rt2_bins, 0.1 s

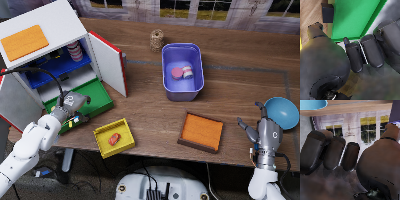R 475 -276 167, 75 31 -58, -61 67 -43, 76, tips -67 -120 237, -65 -209 236, -22 -139 132, -6 -145 127, 10 -152 120. L 443 370 114, 10 0 -99, 99 12 10, 56, tips -58 136 223, -59 203 224, -24 151 121, -4 154 117, 18 153 117. Camera 25 59 1118, 44 5 -90, 11 -99 0

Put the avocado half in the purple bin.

0 128 128 128 128 128 128 47 128 128 128 128 128 128 128 128 128 128 128 128 128 128 128 129 138 128 132 128 123 81 128 128 128 128 128 128 128 128 128 128 128 128 128 128 128
